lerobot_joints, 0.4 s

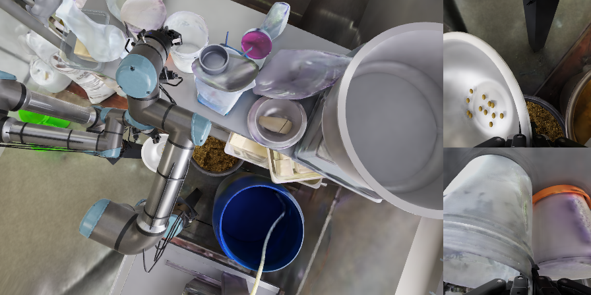R joints 111 -78 59 -122 -71 -15, 591 153 641, 57 57 -59, -70 71 0, 7. L joints 37 -107 136 -120 -98 -21, 271 106 125, -10 -9 -99, 52 84 -13, 5. Camera 413 -270 1187, 6 6 -100, 70 -72 0
{"right_j1.pos": 110.6, "right_j2.pos": -78.2, "right_j3.pos": 58.9, "right_j4.pos": -122.1, "right_j5.pos": -70.7, "right_j6.pos": -14.7, "right_grip.pos": 8, "left_j1.pos": 36.7, "left_j2.pos": -107.0, "left_j3.pos": 136.2, "left_j4.pos": -120.1, "left_j5.pos": -97.6, "left_j6.pos": -21.3, "left_grip.pos": 6}

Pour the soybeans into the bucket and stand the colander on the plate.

{"right_j1.pos": 110.6, "right_j2.pos": -78.2, "right_j3.pos": 58.9, "right_j4.pos": -122.1, "right_j5.pos": -70.7, "right_j6.pos": -14.7, "right_grip.pos": 0, "left_j1.pos": 36.6, "left_j2.pos": -107.9, "left_j3.pos": 136.4, "left_j4.pos": -119.3, "left_j5.pos": -97.5, "left_j6.pos": -21.1, "left_grip.pos": 0}
